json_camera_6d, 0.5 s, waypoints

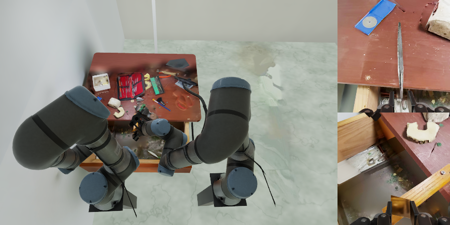R -187 105 1079, -51 14 85, 51 -75 43, 27. L -415 56 1122, -5 2 100, 100 -7 5, 21. Camera 1021, 2 -49 -87
{"right": {"position": [-0.187, 0.105, 1.079], "rotation": [-0.693, -0.651, -0.310, 0.511, -0.746, 0.426], "gripper": 0.027}, "left": {"position": [-0.415, 0.056, 1.122], "rotation": [-0.069, -0.997, 0.018, 0.996, -0.068, 0.055], "gripper": 0.021}}

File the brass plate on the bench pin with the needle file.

{"right": {"position": [-0.185, 0.107, 1.081], "rotation": [-0.699, -0.649, -0.302, 0.511, -0.748, 0.424], "gripper": 0.000}, "left": {"position": [-0.415, 0.056, 1.125], "rotation": [-0.069, -0.997, 0.017, 0.996, -0.067, 0.056], "gripper": 0.020}}
